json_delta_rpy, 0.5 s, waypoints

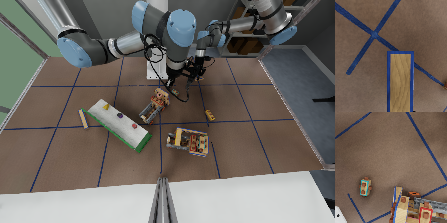R 481 67 361, -21 1 -98, 85 -49 -18, 31. L 240 322 132, 54 1 -84, 69 56 45, 31. Camera 857 1 809, -41 7 -91, 6 100 5

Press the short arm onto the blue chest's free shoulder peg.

{"right": {"position": {"x": 12.7, "y": 58.2, "z": 29.8}, "rotation": {"roll": -3.7, "pitch": 4.2, "yaw": 1.6}}, "left": {"position": {"x": 46.9, "y": -39.9, "z": 34.9}, "rotation": {"roll": 6.0, "pitch": -12.6, "yaw": -13.2}, "grip": 0.00}}
